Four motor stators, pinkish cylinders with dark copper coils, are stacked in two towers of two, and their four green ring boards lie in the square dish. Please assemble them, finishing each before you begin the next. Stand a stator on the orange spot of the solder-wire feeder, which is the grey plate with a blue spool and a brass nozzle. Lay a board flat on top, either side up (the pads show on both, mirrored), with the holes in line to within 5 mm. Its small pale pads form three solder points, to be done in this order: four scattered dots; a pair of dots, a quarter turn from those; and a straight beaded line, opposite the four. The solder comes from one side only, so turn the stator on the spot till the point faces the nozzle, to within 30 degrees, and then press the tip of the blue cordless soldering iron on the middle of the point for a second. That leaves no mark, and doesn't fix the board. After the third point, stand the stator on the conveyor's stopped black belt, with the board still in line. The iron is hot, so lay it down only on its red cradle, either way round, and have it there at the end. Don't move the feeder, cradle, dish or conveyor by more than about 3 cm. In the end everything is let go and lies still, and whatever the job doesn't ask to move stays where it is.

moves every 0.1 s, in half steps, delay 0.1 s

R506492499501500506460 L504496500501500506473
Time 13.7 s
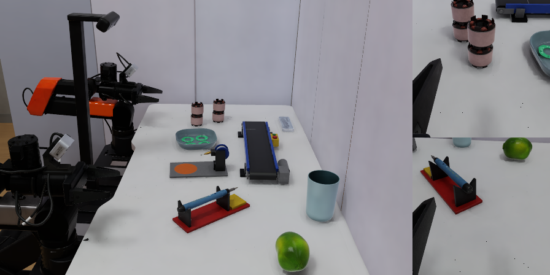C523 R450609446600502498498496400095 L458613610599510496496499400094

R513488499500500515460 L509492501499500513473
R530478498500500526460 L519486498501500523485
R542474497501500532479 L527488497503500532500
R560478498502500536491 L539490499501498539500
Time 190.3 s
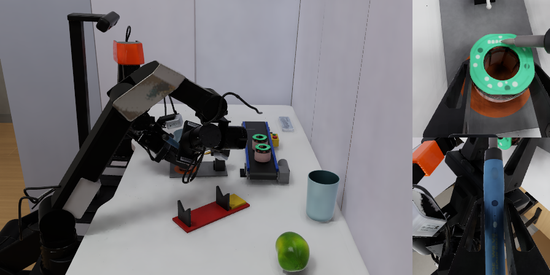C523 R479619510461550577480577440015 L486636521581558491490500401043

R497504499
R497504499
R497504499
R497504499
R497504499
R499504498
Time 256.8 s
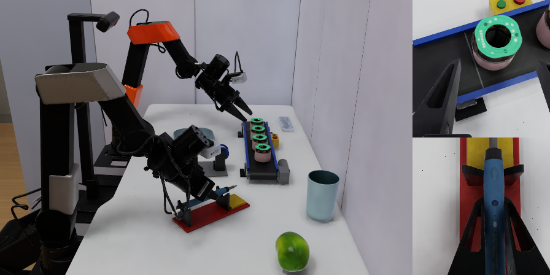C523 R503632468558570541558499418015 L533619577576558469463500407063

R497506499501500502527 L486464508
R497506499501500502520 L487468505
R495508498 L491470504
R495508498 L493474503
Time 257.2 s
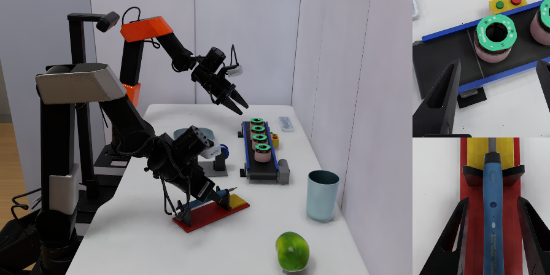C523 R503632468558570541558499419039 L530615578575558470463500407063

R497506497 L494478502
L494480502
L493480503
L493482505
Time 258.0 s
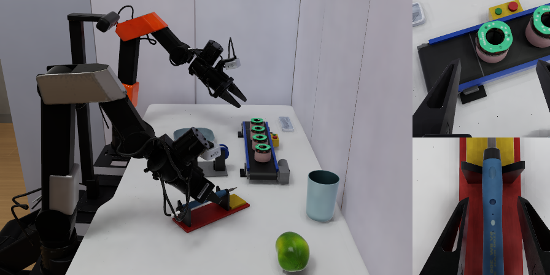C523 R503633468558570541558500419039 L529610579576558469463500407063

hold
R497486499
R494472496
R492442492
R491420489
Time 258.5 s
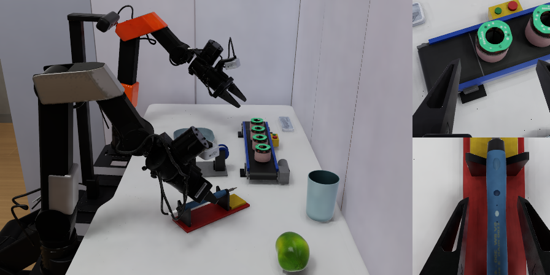C523 R501631467556572541558501419039 L529610579576558469462500407063

R488414488499502494500
R488416488
R494446492
R503474497
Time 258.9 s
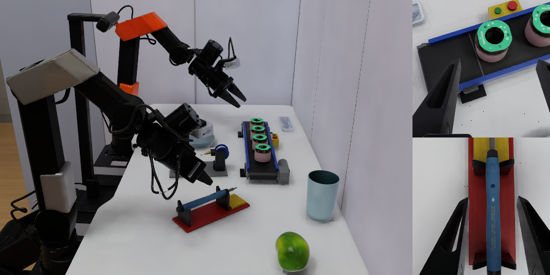C523 R498616465558571540558500418039 L529610579576558469462500407063

R502494499
hold
R502496499
R503496501
hold
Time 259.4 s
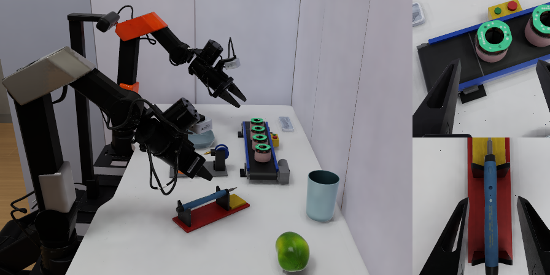C523 R498615465558571540558500418039 L529610579576558469462500407063

hold
hold
hold
hold
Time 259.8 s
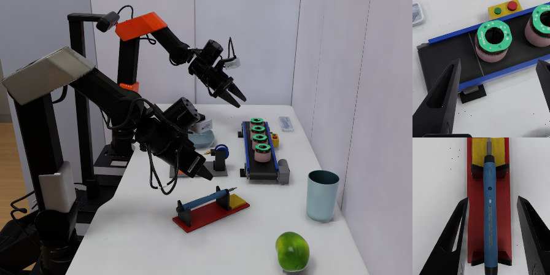C523 R498615465558571540558499418039 L529610579576558469462500407063

hold
hold
hold
hold
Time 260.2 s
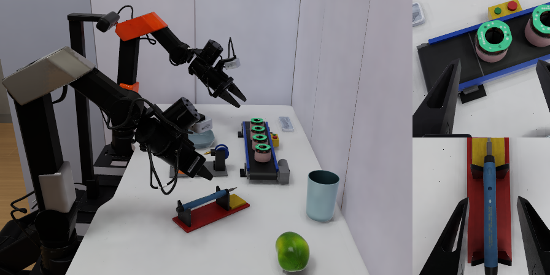C523 R498615465558571540558499418039 L529610579576558469462500407063

hold
hold
hold
hold
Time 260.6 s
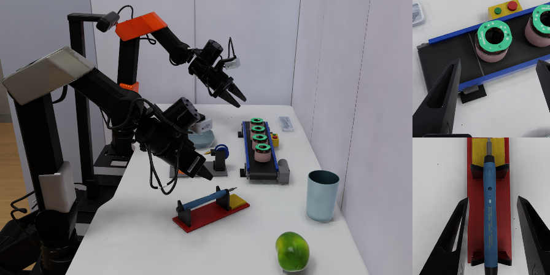C523 R498615465558571540558499418039 L529610579576558469462500407063

done
